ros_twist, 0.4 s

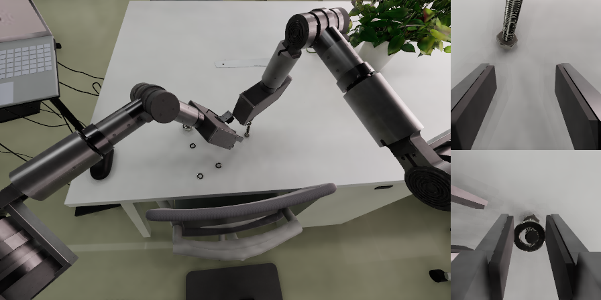R 606 -35 79, 17 14 -98, 62 -78 0, 18. L 573 5 46, 15 -70 -70, -86 -44 25, 32. Camera 207 97 560, 52 -9 -85, -10 -99 5

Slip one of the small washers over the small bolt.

right_twist: {linear: {x: 0.000, y: 0.000, z: 0.000}, angular: {x: 0.00, y: 0.00, z: 0.00}}
right_gripper: {position: 0.015}
left_twist: {linear: {x: 0.010, y: -0.058, z: -0.003}, angular: {x: -0.52, y: -0.53, z: -0.11}}
left_gripper: {position: 0.032}
